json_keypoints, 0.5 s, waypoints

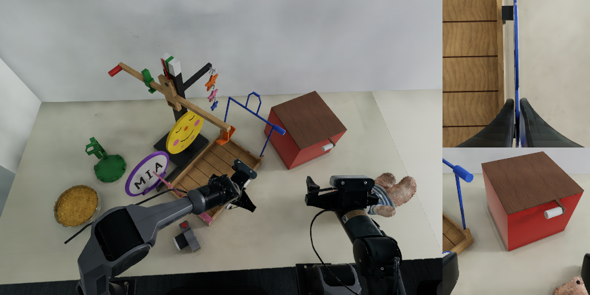R 218 -305 278, 84 -6 -54, -6 -100 1, 99. L 265 -79 88, 25 -23 -94, -69 -72 -1, 3. Camera -3 4 895, 48 -5 -88, -7 -100 2
{"right": {"points": [117.2, -297.4, 343.0, 221.6, -245.4, 277.4, 214.1, -363.9, 279.0]}, "left": {"points": [234.8, -51.1, 200.9, 256.9, -87.1, 88.0, 272.7, -70.7, 88.1]}}

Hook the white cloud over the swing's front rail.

{"right": {"points": [117.4, -297.5, 342.9, 221.9, -245.2, 277.3, 214.4, -364.3, 278.9]}, "left": {"points": [240.1, -45.5, 196.1, 263.8, -78.8, 82.8, 277.6, -64.4, 83.2]}}
